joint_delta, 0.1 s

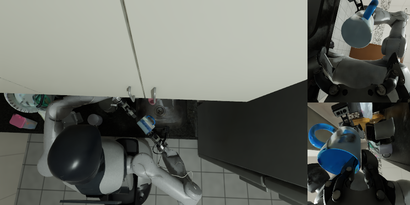R joints -9 31 -48 -129 71 -52 38, 210 -251 315, 73 67 14, -7 28 -96, 7. L joints 155 89 -146 -69 -99 -22 -70, 287 -165 385, -66 -66 -35, -26 -24 94, 119. Camera 158 -301 1424, 22 1 -98, 4 -100 0

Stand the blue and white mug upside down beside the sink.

R544484446514470448483493 L522511492525492491481499
